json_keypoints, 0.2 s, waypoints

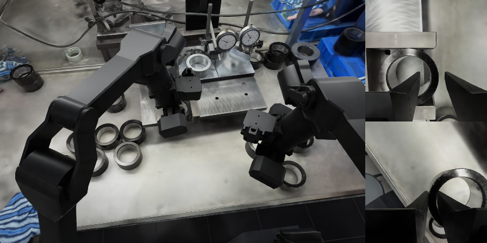R 217 -208 129, 10 21 -97, 85 -53 -3, 9. L 354 -28 119, -1 -26 -96, -100 -2 2, 33. Camera 9 -8 632, 54 -5 -84, -11 -99 -1
{"right": {"points": [205.0, -232.7, 246.1, 204.3, -200.0, 129.7, 229.2, -215.6, 128.9]}, "left": {"points": [355.0, 3.3, 234.3, 327.2, -28.7, 118.9, 380.3, -27.8, 118.1]}}

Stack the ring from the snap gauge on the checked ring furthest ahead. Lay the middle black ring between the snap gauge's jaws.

{"right": {"points": [205.1, -232.7, 246.0, 208.3, -202.6, 129.4, 225.3, -213.1, 128.9]}, "left": {"points": [354.7, 2.2, 230.0, 326.9, -29.7, 114.6, 380.1, -28.5, 113.7]}}
